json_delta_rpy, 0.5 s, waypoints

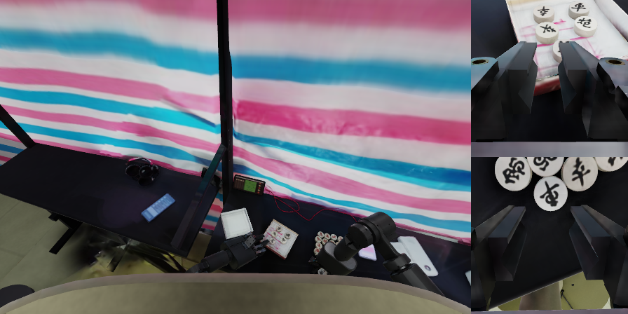R 349 -317 33, 1 0 -100, -69 -72 -1, 33. L 472 -112 44, 50 -68 -53, -81 -59 0, 16. Base. Camera 116 0 883, 71 0 -70, 0 -100 0

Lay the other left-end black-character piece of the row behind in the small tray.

{"right": {"position": {"x": 5.6, "y": -5.5, "z": -16.9}, "rotation": {"roll": 0.3, "pitch": 0.2, "yaw": 0.0}, "grip": 0.46}, "left": {"position": {"x": -1.2, "y": 2.3, "z": -2.7}, "rotation": {"roll": 0.4, "pitch": 0.6, "yaw": 0.0}}}
